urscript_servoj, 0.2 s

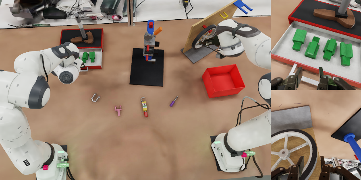R joints 11 3 -6 -134 72 157 99, 607 -440 220, 50 42 -76, -47 86 18, 39. L joints -52 22 37 -130 126 174 -161, 562 388 87, 65 9 -76, 26 -96 11, 38. Camera -164 24 1267, 41 -2 -91, -6 -100 -1
servoj([0.1913, 0.0518, -0.1007, -2.3389, 1.2540, 2.7387, 1.7243]) # right
rq_move(143) # right
servoj([-0.9000, 0.3833, 0.6484, -2.2625, 2.1958, 3.0303, -2.8026]) # left
rq_move(144) # left

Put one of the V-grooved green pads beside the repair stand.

rq_move(145) # right
servoj([-0.6782, 0.3428, 0.4382, -2.2487, 2.4179, 3.0225, -2.8027]) # left
rq_move(145) # left
